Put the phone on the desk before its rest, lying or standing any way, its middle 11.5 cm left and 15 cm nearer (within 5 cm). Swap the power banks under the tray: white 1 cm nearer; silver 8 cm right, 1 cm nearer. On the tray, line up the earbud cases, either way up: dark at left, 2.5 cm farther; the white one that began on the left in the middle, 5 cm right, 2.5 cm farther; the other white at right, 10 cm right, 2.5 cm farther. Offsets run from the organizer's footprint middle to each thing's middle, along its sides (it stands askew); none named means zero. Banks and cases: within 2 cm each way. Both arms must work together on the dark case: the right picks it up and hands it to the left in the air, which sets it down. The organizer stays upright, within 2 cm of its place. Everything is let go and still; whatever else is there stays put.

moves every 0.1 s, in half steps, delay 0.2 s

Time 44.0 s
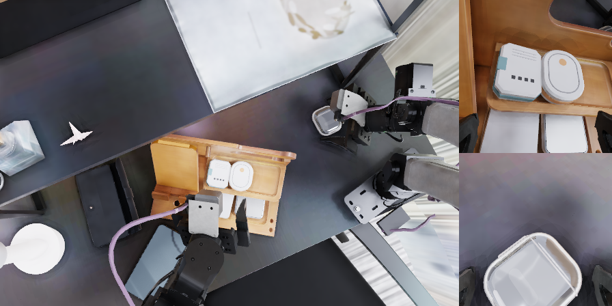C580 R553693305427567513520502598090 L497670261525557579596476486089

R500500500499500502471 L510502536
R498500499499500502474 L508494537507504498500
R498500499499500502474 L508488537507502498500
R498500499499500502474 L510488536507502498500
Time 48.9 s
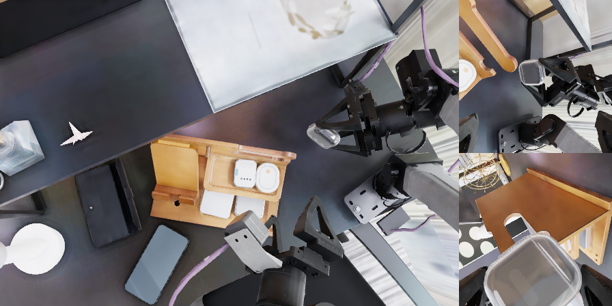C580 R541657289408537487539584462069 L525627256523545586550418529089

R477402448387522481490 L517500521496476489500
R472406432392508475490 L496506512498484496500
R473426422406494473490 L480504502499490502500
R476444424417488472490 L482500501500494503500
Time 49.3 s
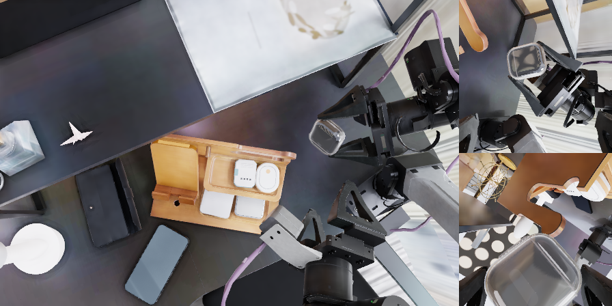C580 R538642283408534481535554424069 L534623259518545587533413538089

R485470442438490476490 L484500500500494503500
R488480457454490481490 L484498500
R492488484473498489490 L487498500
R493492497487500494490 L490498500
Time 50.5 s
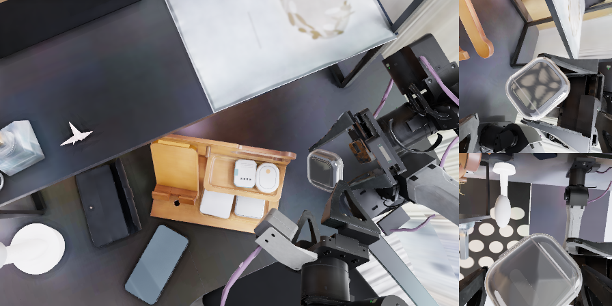C580 R534632268417533456549509413069 L532623259515545588532414539089

hold
hold
hold
L504504524502502501500
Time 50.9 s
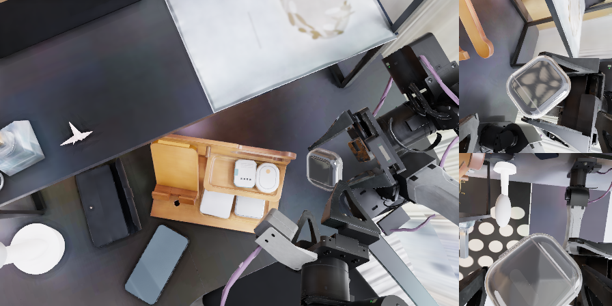C580 R534631268416533456549510413069 L532623259515545588532414539089

L507506546505502504500
L513512554
L520520555
L526520544500506500500
L526512541501508498500
L523510539500506497500
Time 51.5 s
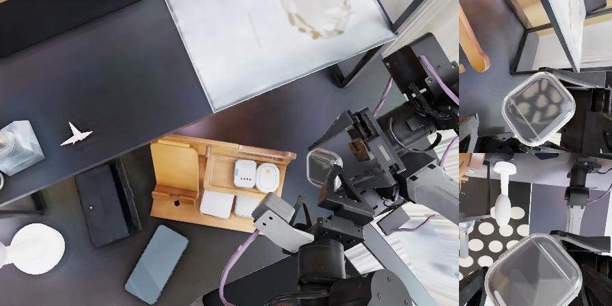C580 R534631268416533456549510413069 L532627266512545589534414539089

L521512537
L522510523500504497500
L522508510
L521504506
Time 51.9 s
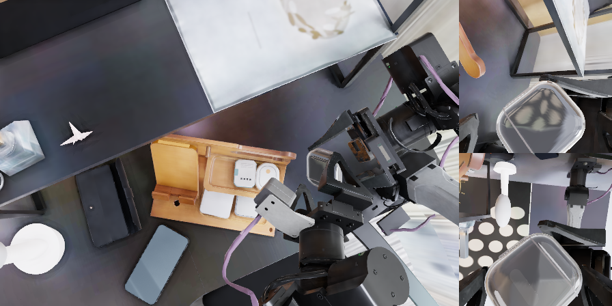C580 R534631268416533456549510413069 L532628270512545588534415539089

L519500505
L518500507501502498460
L518500507501502498460
L515504507500502500471
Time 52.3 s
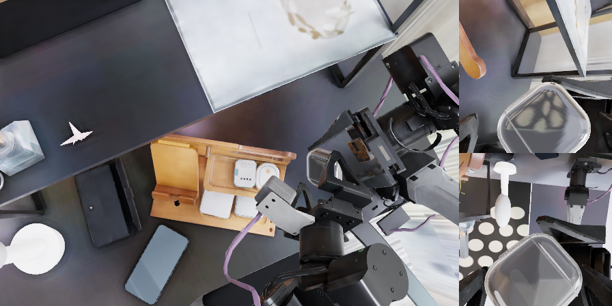C580 R534632268417533456549510413069 L532629270512545588534414539080

L513508506499502502474
L513508506500502500474
L512508504498502499474
L512508504
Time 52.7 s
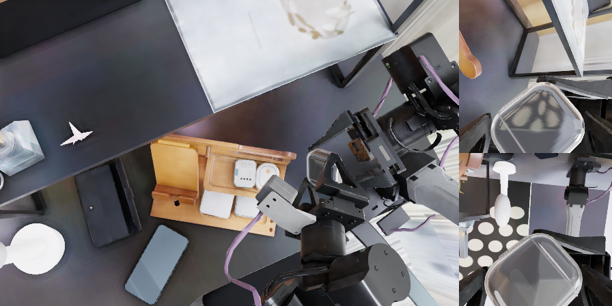C580 R534631268417533456549509414069 L533628271512545589534414539069

L512508504
L512508504
L512508504
L512508504
L513506503
R502500501502500501522 L513506503
R503500500502500501522 L513506503
R501500498500500500519 L513506503
L507494501
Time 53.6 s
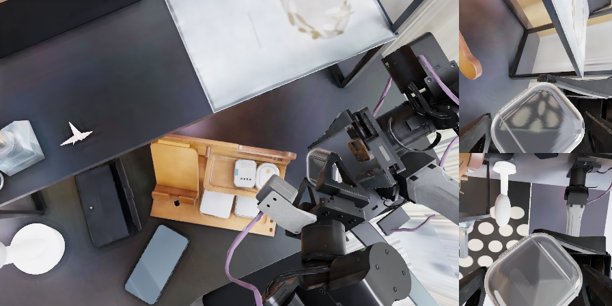C580 R534631268417533456549510414080 L533629271511545588534415539069

L503482500504502495490
L500480500504500495490
L475482483500500503490
L451482466497500510490
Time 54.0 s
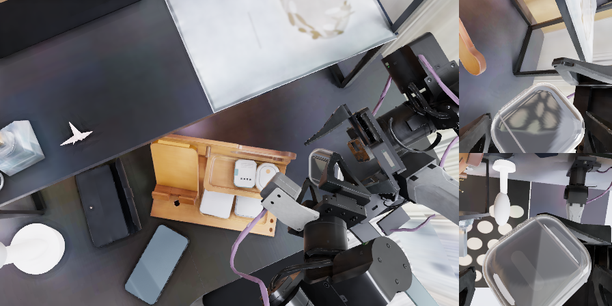C580 R534631268416533456550510414089 L534631271512547587535416540069

L409500453490500535490
L376530447481500562490
L367596465467500586490
L366650485456500600490
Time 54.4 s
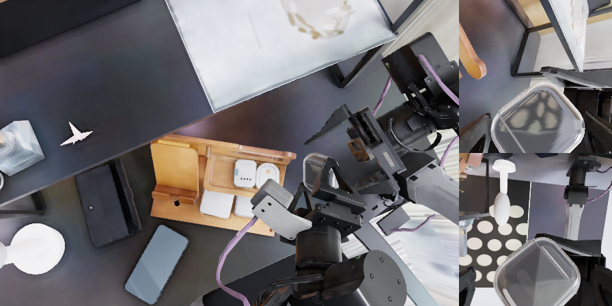C580 R534631268416533456550510414089 L529626267512547588538416539069

L357672496445498597490
L353670492439496589490
L359644477441496573490
L371620466443498562490
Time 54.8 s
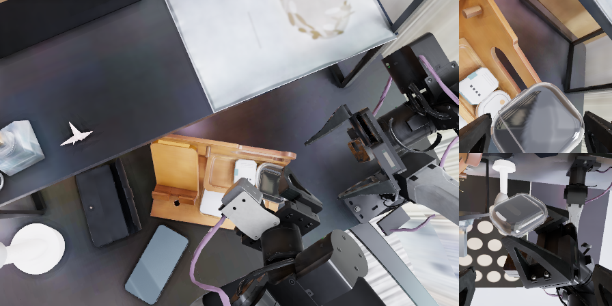C580 R534631268416533456550510414089 L510645267488564576566448555069

L403592474454500545490
L428572488464498533490
L452552490474500523490
L466536485482500516490
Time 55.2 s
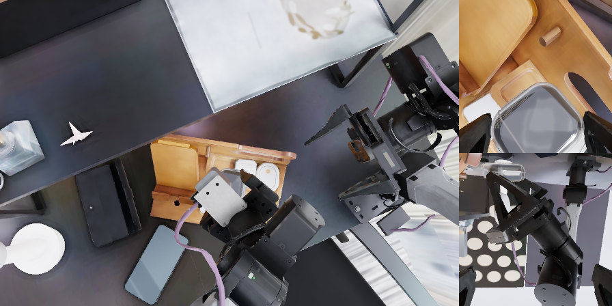C580 R534631268416533456550510414089 L498656267473573563572471563069

L475524483486502514490
L477522481487500513490
L477522481487500513490
L475520483488500511490
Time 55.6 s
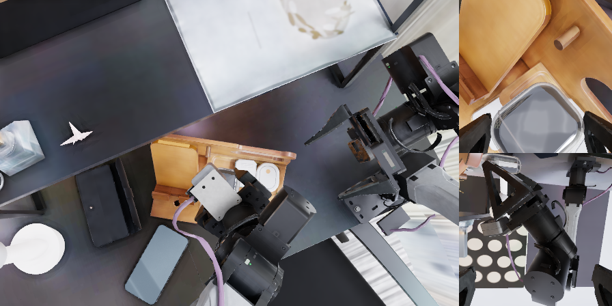C580 R534631268417533456550510414089 L495659268471574560573477564069

L477520484488500511490
L480518487493500509490
L488514490495500506490
L494508495
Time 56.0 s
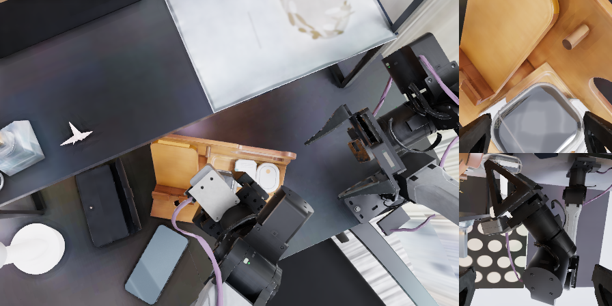C580 R534631268417533456550510414089 L493661267469575558574481565069

hold
hold
hold
L503506522504500498490
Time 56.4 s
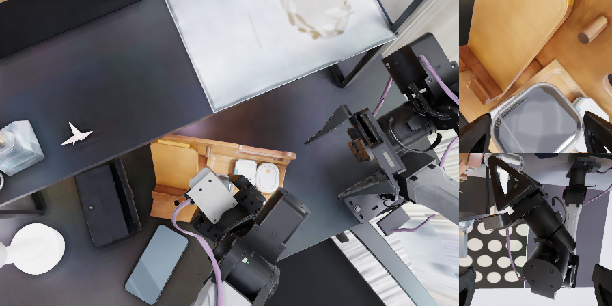C580 R534631268417533456550510414089 L493662266468576556574483565069

L508514542508502496490
L504524552508502496490
L506526553507502495490
L506524543507502495490
L508524532505502494490
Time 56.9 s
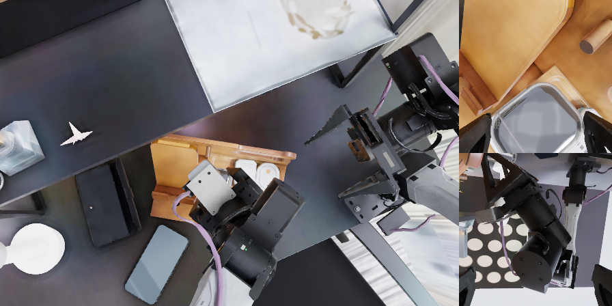C580 R534631268417533456550510414089 L491666271466575557574484565069

L509522517502502494490
L505526507500502497490
L505518504
L507510503
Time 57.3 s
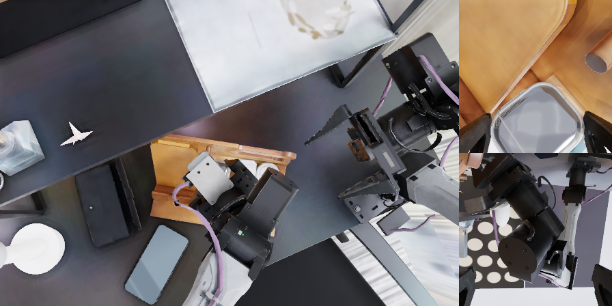C580 R534631268417533456550510414089 L491670273466575557574484565069

L507506503
L507506503
L507506503
L507506503
L506506502
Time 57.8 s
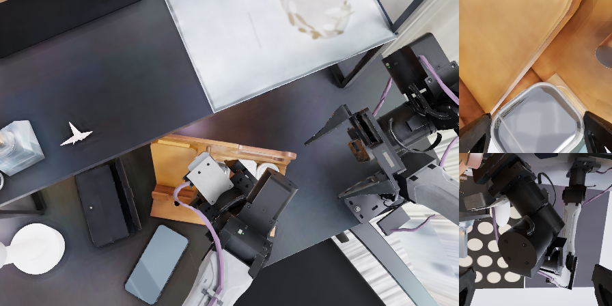C580 R534631268417533456550510414089 L491671274466575557574485565069

L506506502
L504506501
L504506498
L502506497
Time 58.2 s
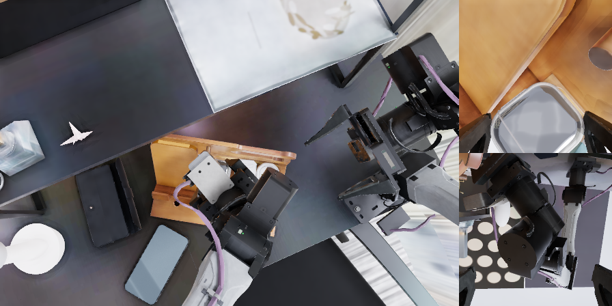C580 R534631268417533456550510414089 L491671274466575557574484565069

L502506497
L502506497
L502506497
L501506498
L501504498
L501504498
L501504498497500500514
L501504498497500500509
L501504498497500500507
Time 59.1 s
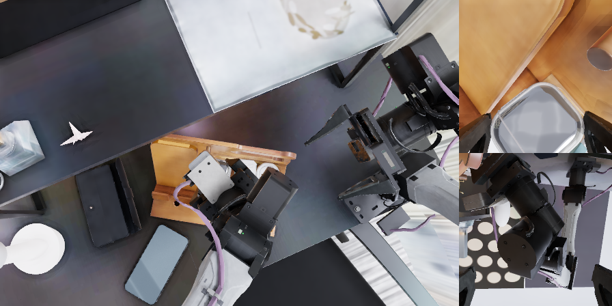C580 R534631268417533456550510414089 L491671274467575558574483565069

L496488502
L496482502
L496482502
L499460494506496499500
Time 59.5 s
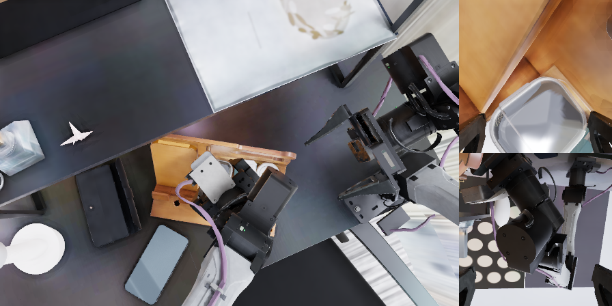C580 R534631268417533456550510414089 L492674274468577555575485565077

L503438487508496499500
L503422480508496499500
L504412475510498500500
L495420455507498503500
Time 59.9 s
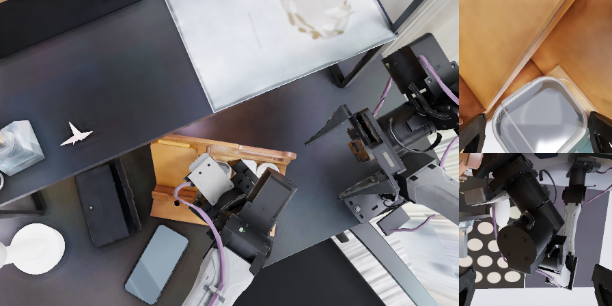C580 R534631268417533456550510414089 L491671272467577554574485566077

L482434432505496507500
L476440424504496508506
L470448422504498508506
L471462441502498507510
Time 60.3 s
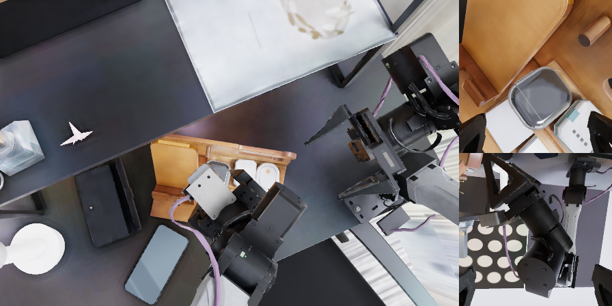C580 R534631268417533456550510414089 L492661264469577556573482565079

L472476458502500507507
L479484478502498507500
L484490488502500507500
L491486495503500505500
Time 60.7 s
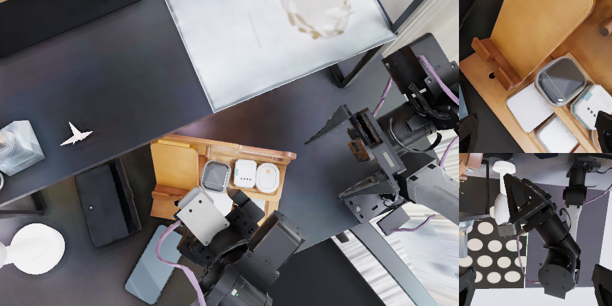C580 R534631268417533456550510414089 L490658257469577556573482566089

L493486497503500505500
L493486497505500507500
L493486497506500505500
L494486498505500504500
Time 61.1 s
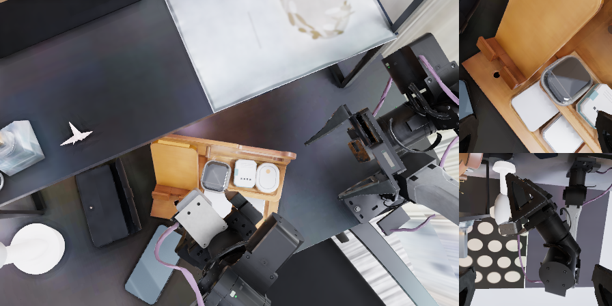C580 R534631268417533456550510414089 L489658256468577555573483566089

L493488499
L497494500
hold
hold
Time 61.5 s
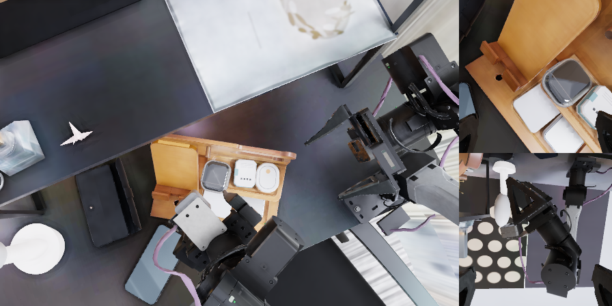C580 R534631268417533456550510414089 L488657256467576556574483566089

hold
hold
hold
hold
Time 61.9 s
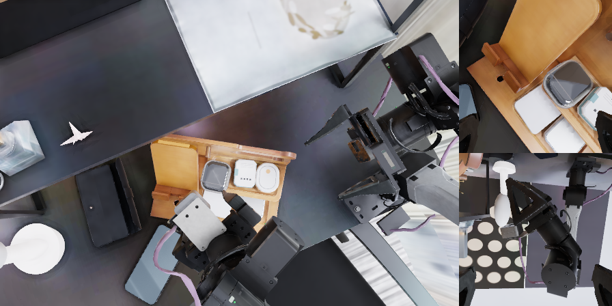C580 R534631268417533456550510414089 L488657256467576556574484566089

hold
hold
hold
hold
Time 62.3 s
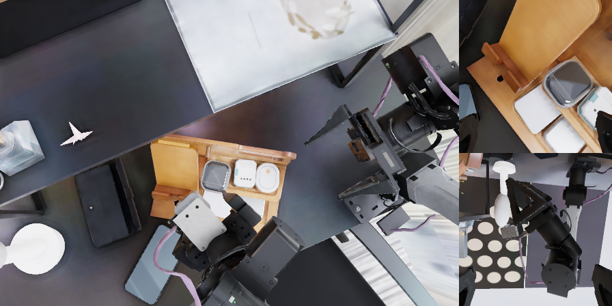C580 R534631268417533456550510414089 L488657256467576556574484566089

hold
hold
hold
hold
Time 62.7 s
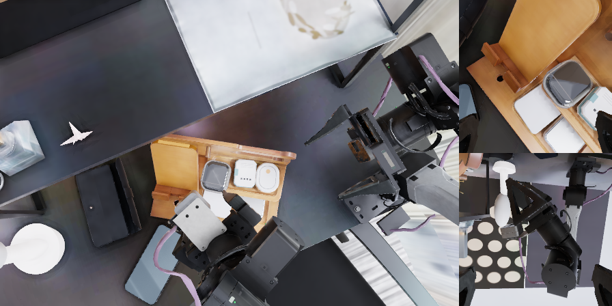C580 R534631268417533456550510414089 L488657256467576556574484566089

done
